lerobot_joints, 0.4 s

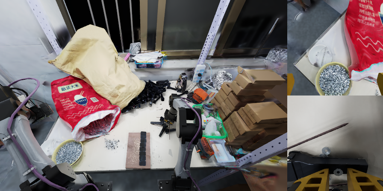R joints -5 121 87 -54 -5 25, 401 -247 27, 5 9 -99, -49 -87 -10, 17. L joints 42 81 106 -78 0 0, 236 443 354, 46 41 -79, 67 -74 0, 93. Camera -91 -50 827, 69 -1 -72, -3 -100 -1
{"right_j1.pos": -4.9, "right_j2.pos": 120.6, "right_j3.pos": 86.7, "right_j4.pos": -53.6, "right_j5.pos": -5.3, "right_j6.pos": 25.0, "right_grip.pos": 18, "left_j1.pos": 42.0, "left_j2.pos": 80.6, "left_j3.pos": 106.1, "left_j4.pos": -77.7, "left_j5.pos": 0.1, "left_j6.pos": 0.1, "left_grip.pos": 100}

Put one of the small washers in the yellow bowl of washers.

{"right_j1.pos": -4.8, "right_j2.pos": 121.0, "right_j3.pos": 86.6, "right_j4.pos": -53.0, "right_j5.pos": -5.3, "right_j6.pos": 25.4, "right_grip.pos": 3, "left_j1.pos": 42.0, "left_j2.pos": 80.6, "left_j3.pos": 106.1, "left_j4.pos": -77.7, "left_j5.pos": 0.1, "left_j6.pos": 0.1, "left_grip.pos": 100}
